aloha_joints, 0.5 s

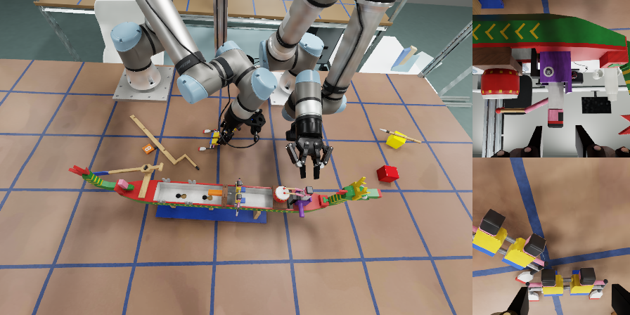R joints 131 -65 102 -110 -106 -37, 340 5 59, -6 -40 -91, 99 -15 0, 78. L joints -82 -119 -140 63 78 182, 584 264 207, 96 -7 -27, 7 100 -1, 33. Camera 816 17 706, -50 7 -86, 2 100 6
[-1.437, -2.075, -2.443, 1.105, 1.360, 3.180, 0.37, 2.291, -1.128, 1.788, -1.912, -1.847, -0.647, 0.89]

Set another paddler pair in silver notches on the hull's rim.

[-1.437, -2.075, -2.443, 1.105, 1.360, 3.180, 0.38, 2.280, -1.111, 1.826, -1.969, -1.850, -0.659, 0.88]
